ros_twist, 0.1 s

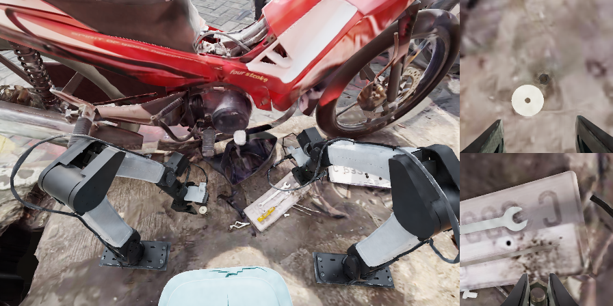R 282 -214 124, 12 7 -99, 48 -88 -1, 15. L 183 173 67, -13 -44 -89, -99 12 8, 51. Camera -80 -6 834, 55 7 -83, 7 -100 -4

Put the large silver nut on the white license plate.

right_twist: {linear: {x: 0.086, y: -0.282, z: -0.019}, angular: {x: -0.10, y: -0.05, z: -0.83}}
right_gripper: {position: 0.000}
left_twist: {linear: {x: 0.001, y: 0.001, z: -0.003}, angular: {x: 0.00, y: 0.00, z: 0.00}}
left_gripper: {position: 0.053}
